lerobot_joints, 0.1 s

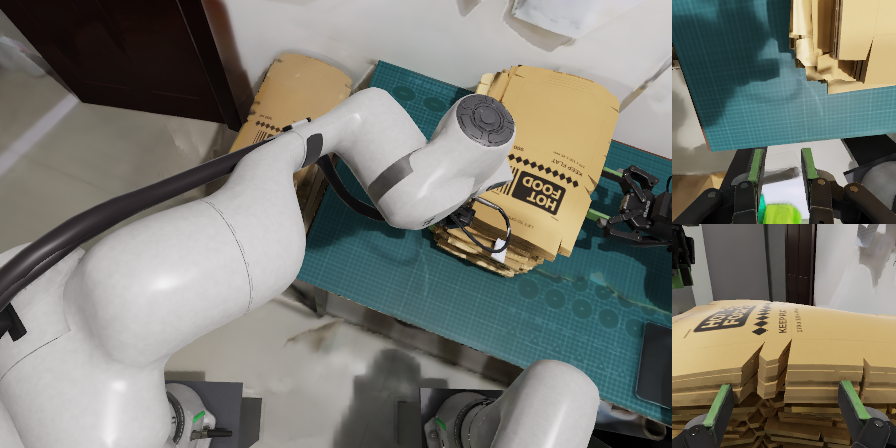R joints 62 -76 -110 -117 12 108 -114, 452 -514 192, 40 92 -2, 92 -40 2, 91. L joints -33 10 -21 -108 6 117 -29, 363 -170 259, 1 2 -100, -42 -91 -3, 36. Camera 80 -15 1073, 31 0 -95, 3 -100 1
{"right_j1.pos": 62.5, "right_j2.pos": -75.8, "right_j3.pos": -109.9, "right_j4.pos": -116.6, "right_j5.pos": 11.7, "right_j6.pos": 107.9, "right_j7.pos": -113.8, "right_grip.pos": 100, "left_j1.pos": -33.4, "left_j2.pos": 10.1, "left_j3.pos": -20.8, "left_j4.pos": -107.8, "left_j5.pos": 5.7, "left_j6.pos": 116.6, "left_j7.pos": -29.5, "left_grip.pos": 40}

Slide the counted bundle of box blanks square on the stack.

{"right_j1.pos": 62.0, "right_j2.pos": -75.7, "right_j3.pos": -109.1, "right_j4.pos": -119.7, "right_j5.pos": 13.1, "right_j6.pos": 110.7, "right_j7.pos": -113.1, "right_grip.pos": 100, "left_j1.pos": -31.1, "left_j2.pos": 5.0, "left_j3.pos": -19.9, "left_j4.pos": -113.2, "left_j5.pos": 2.0, "left_j6.pos": 117.7, "left_j7.pos": -25.0, "left_grip.pos": 40}
